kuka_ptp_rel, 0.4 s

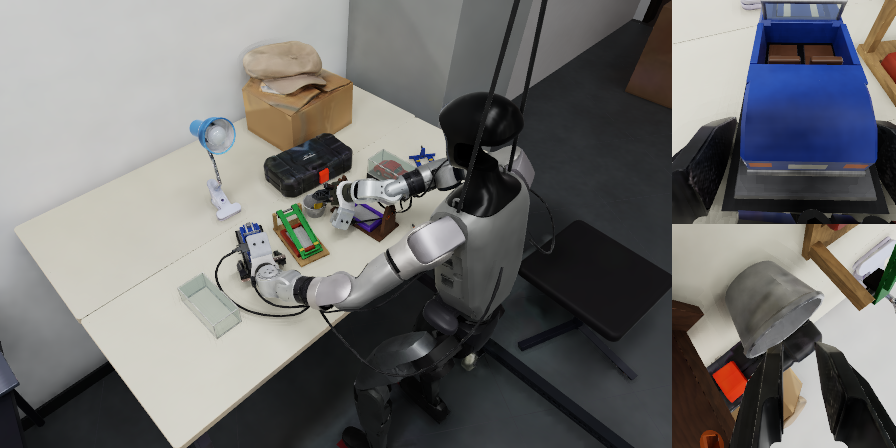R joints -68 -12 71 26 -68 25 44, 425 43 62, 82 21 -53, 19 78 60, 21. L joints -38 50 -27 49 -45 -1 -35, 406 271 14, 80 -38 -46, -43 -90 0, 82. Camera -321 718 961, 50 -50 -71, -70 -71 0

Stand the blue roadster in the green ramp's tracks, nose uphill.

R: PTP_REL {A1 -0.73, A2 -0.72, A3 -0.32, A4 -1.56, A5 0.12, A6 -0.14, A7 1.27}
L: PTP_REL {A1 -2.31, A2 2.11, A3 -0.33, A4 -3.88, A5 -0.66, A6 7.66, A7 2.58}
